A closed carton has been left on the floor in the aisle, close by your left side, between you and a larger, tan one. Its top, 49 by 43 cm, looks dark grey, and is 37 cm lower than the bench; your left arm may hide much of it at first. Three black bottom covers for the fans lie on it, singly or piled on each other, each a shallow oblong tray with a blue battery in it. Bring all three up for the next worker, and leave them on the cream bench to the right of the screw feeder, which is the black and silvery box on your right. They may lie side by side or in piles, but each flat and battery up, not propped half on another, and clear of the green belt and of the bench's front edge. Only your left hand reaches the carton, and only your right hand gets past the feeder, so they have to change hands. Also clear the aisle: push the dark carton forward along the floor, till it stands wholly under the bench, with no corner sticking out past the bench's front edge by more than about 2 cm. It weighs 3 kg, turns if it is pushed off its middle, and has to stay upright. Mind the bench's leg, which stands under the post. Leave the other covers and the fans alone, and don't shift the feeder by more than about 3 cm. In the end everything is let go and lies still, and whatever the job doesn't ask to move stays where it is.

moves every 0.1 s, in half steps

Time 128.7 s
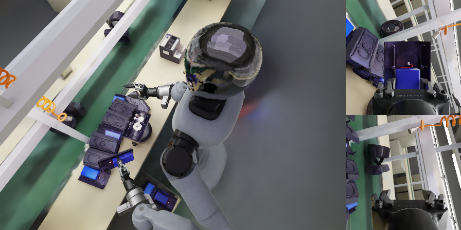C569 R436714368402515511488403521074e592733374 L430727280446528580508408538054e548667194

L473440579522500491490e440496465
L477452574519500493490e434486462
L484464571514500493490
L483464569515498495490
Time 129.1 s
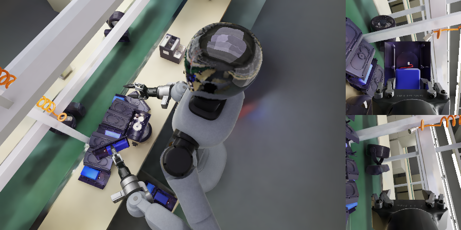C569 R436714368402515511488403521074e592733374 L425719294446521581502404526054e538669189

L490470550513500498490
L490476552510500497490e460514487
L482478563509496495490e445524485
L487470576511500495490
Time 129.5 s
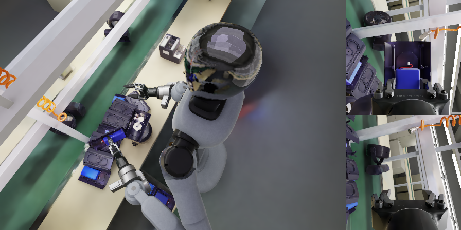C569 R436714368402515511488403521074e592733374 L421716305445518581497402520054e529674187

L493476553508500498490
L493484553506500499490
L489490566504498496490
L490484577505498497490
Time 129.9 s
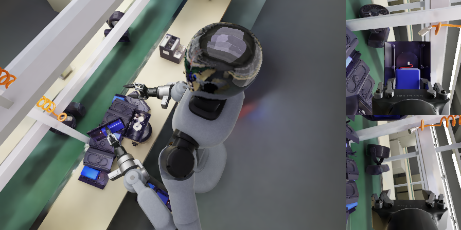C569 R436714368402515511488403521074e592733374 L418714317444518581494402518054e517681186

L497484555
L499490555504500498490
L492498564501498497490
L494494577502498499490
